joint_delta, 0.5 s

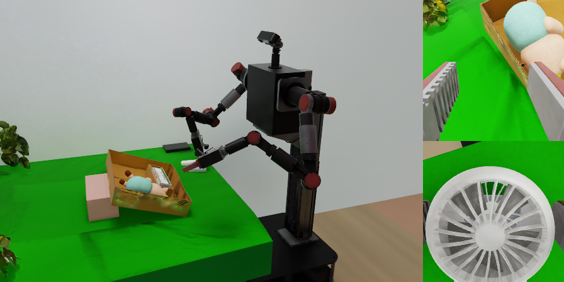R joints 135 -80 -116 -78 42 126 -129, 301 -223 62, -27 10 -96, 30 95 1, 70. L joints -100 -62 119 -129 -9 61 -9, 552 317 272, 83 -32 -45, -46 -86 -23, 42. Camera 946 1677 905, -32 -88 -34, -94 34 0

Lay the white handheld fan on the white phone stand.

R566503553454535623530501 L500500500500500500500499
